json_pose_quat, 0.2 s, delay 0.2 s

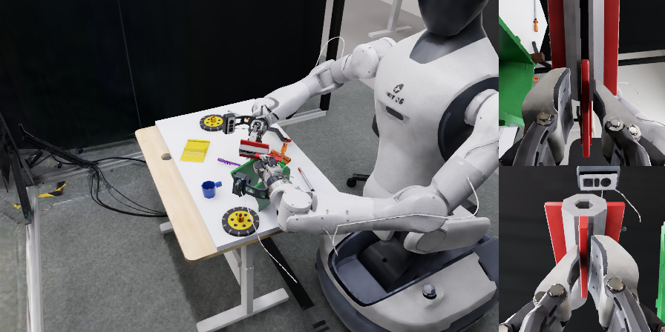R 449 -232 228, 58 80 12, 14 5 -99, 6. L 449 -156 227, -10 -100 -1, -10 0 100, 15. Camera 880 695 971, -32 -71 -63, -91 41 0
{"right": {"position": [0.449, -0.232, 0.228], "rotation": [0.701, -0.640, 0.179, -0.260], "gripper": 0.006}, "left": {"position": [0.449, -0.156, 0.227], "rotation": [0.705, 0.706, -0.069, 0.001], "gripper": 0.015}}

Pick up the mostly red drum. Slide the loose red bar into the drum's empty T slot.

{"right": {"position": [0.449, -0.232, 0.227], "gripper": 0.000}, "left": {"position": [0.435, -0.150, 0.228], "rotation": [0.705, 0.705, -0.083, -0.010]}}
